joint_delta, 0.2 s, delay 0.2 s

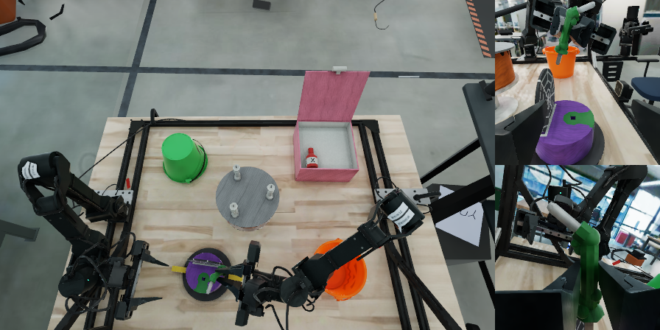R joints 34 126 78 45 45 -19, -209 88 210, 21 98 -1, 92 -20 35, 14. L joints -78 86 16 53 -72 -16, -220 246 157, -10 -99 -9, -99 10 0, 74. Camera -254 5 919, 44 1 -90, -1 -100 -2

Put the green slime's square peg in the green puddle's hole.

R488541519548478522486 L500500500500500500501
